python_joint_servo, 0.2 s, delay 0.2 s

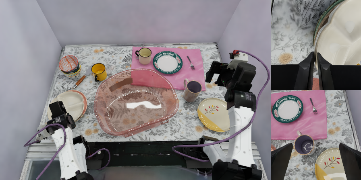R joints -14 54 60 -33 -10 1, 298 -351 285, 91 -6 -41, -10 -99 -8, 91. L joints 26 35 32 -63 -15 -91, 133 382 86, 24 41 -88, 81 42 41, 5. Camera -186 20 958, 51 2 -86, 0 -100 -2
right.servo_j([-0.253, 0.936, 1.054, -0.571, -0.174, 0.023])
right.gripper.move(0.091)
left.servo_j([0.452, 0.612, 0.552, -1.100, -0.260, -1.587])
left.gripper.move(0.005)

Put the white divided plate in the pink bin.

left.servo_j([0.448, 0.613, 0.620, -1.083, -0.267, -1.601])
left.gripper.move(0.000)
